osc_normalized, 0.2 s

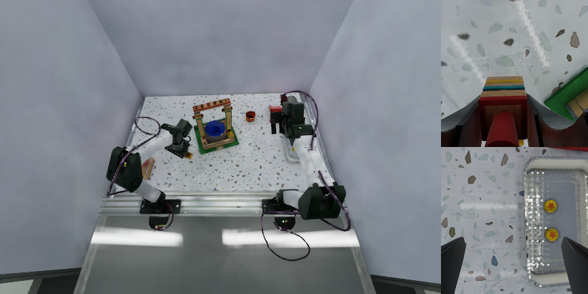R 330 -313 216, 78 -10 -62, 0 -99 16, 85. L 268 203 76, 25 25 -93, 90 -43 13, 31. Camera -208 -47 932, 51 5 -86, 1 -100 -5

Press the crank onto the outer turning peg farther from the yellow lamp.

[0.171, 0.329, 0.028, -0.034, -0.173, 0.102, -1.00, 0.258, 0.113, 0.133, -0.279, -0.240, 0.084, 1.00]
